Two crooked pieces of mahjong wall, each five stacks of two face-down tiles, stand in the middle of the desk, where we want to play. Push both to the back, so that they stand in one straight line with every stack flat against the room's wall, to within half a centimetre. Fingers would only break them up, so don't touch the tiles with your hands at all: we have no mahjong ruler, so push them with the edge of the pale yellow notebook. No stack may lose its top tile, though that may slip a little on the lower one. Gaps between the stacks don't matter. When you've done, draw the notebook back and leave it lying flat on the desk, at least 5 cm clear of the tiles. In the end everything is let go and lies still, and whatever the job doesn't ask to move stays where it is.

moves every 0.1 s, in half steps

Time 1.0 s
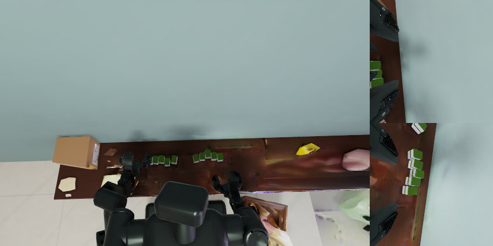C568 R553817302484559579598499520083e572745173 L436784324505559581600500494082e423771204

L494506493496498500468
L488512488494496499468
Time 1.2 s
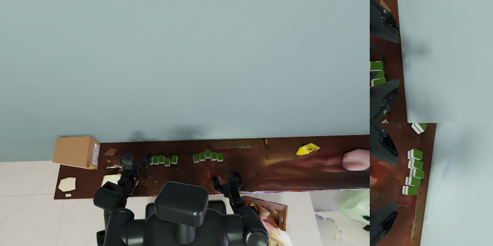C568 R553817302484559579598499520083e572745173 L436785323505561579600500494072e423771204

L475524476494494499472e478482471
L464542463491494501485e461464444
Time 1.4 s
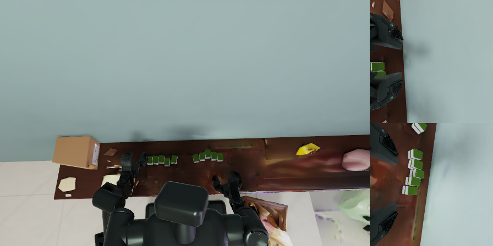C568 R553817302484559579598499520083e572745173 L433787321503562579600499497052e421769200

L445570440485494500500
L437580429485492500500
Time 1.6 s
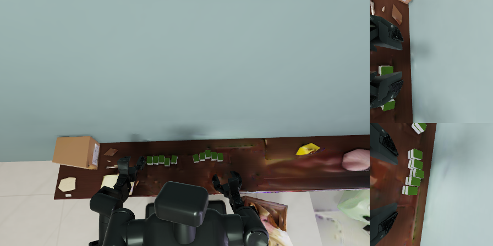C568 R553817302484559579598499520083e572745173 L428794316502565576600498499051e418764192

L426590418482490501500e465420404
L428592415482492501500e470420418
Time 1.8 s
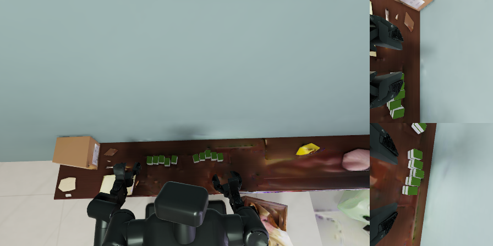C568 R553817302484559579598499520083e572745173 L421802308500569573600498502051e415757183

L424592413480492500500
L426592414480492500500
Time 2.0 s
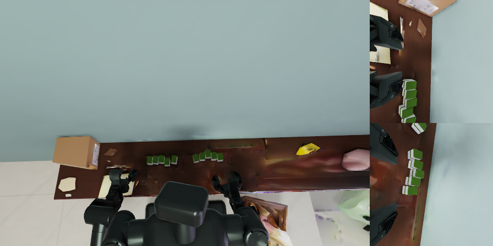C568 R553817302484559579598499520083e572745173 L414811300498573568600498505051e414750177

L424588418482492501500
L425588416485492500500
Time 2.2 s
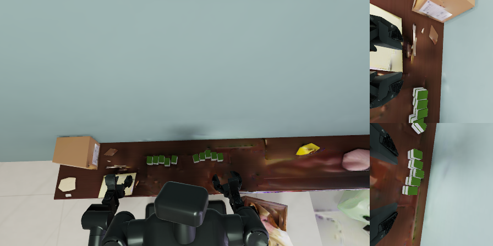C568 R553817302484559579598499520083e572745173 L407820292497577564600498507051e414746174

L433586423485492500500
L439588428484490502500
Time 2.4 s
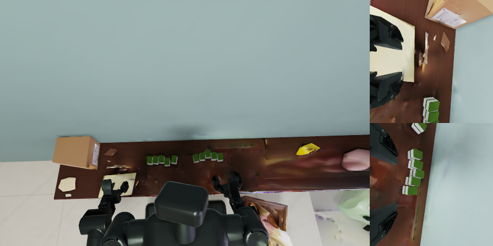C568 R553817302484559579598499520083e572745173 L400829285494580560599499510051e414744172

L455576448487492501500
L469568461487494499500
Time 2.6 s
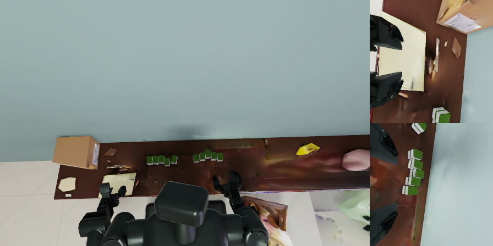C568 R553817302484559579598499520083e572745173 L395837279493583556599500513051e414744172

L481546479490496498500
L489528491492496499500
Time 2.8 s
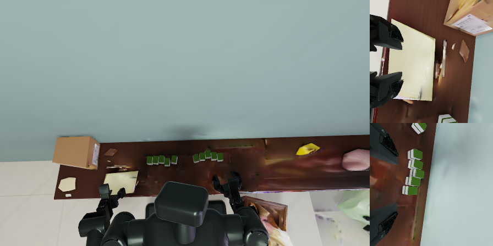C568 R553817302484559579598499520083e572745173 L394841277492585552599500515051e413745173

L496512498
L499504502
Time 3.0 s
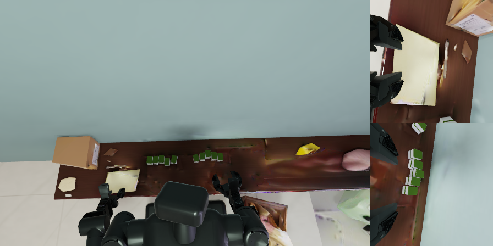C568 R553817302484559579598499520083e572745173 L393842277492585551599500516051e413746174

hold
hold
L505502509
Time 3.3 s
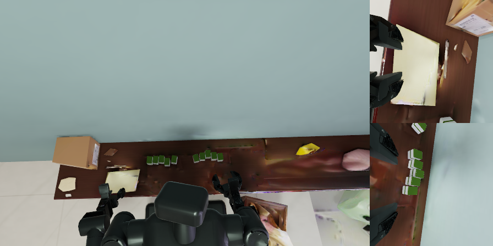C568 R553817302484559579598499520083e572745173 L393842277492585551599500516051e413746174

L509506515
L516510529500502500500
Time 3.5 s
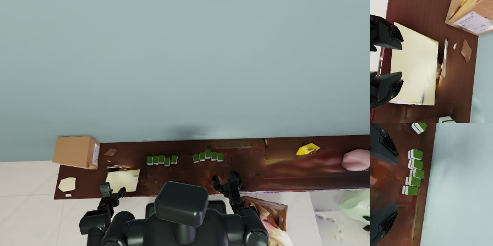C568 R553817302484559579598499520083e572745173 L394843279492586551599500516051e413748175

L521514537
L520510535
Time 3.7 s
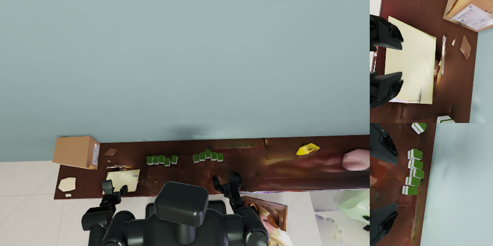C568 R553817302484559579598499520083e572745173 L397844282492586551599500515051e413750178

L515508526502502501500
L506504511
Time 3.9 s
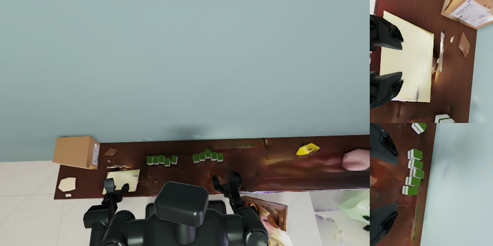C568 R553817302484559579598499520083e572745173 L398845284493585552599500514051e413752179

L500502504
hold
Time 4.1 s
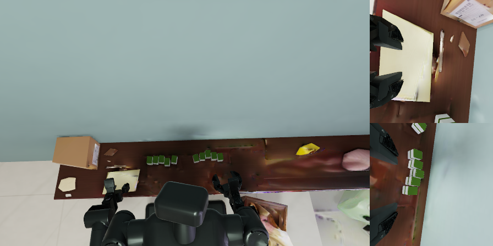C568 R553817302484559579598499520083e572745173 L398845284493585552599500514051e413752179

hold
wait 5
L500504500
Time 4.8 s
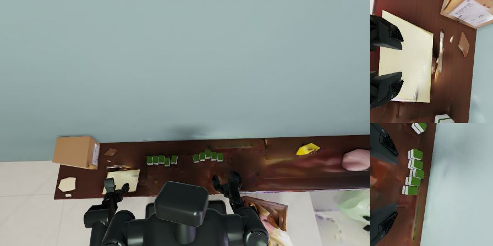C568 R553817302484559579598499520083e572745173 L398845285492585552599500514051e413752179

L500510500
L502512501
